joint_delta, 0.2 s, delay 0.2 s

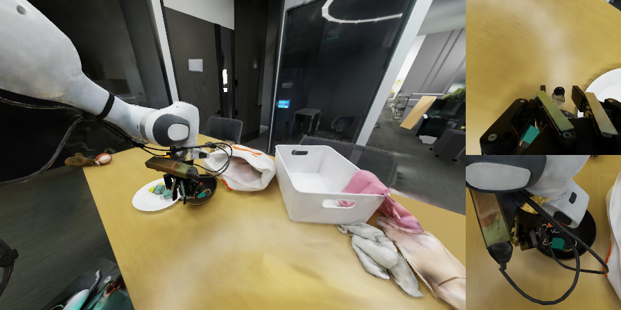R joints -5 -10 3 -140 4 115 -11, 389 4 87, -26 9 -96, -9 99 12, 40. Camera 108 -329 471, 82 33 -46, 36 -93 -2

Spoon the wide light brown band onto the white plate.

R499507503508494496511501
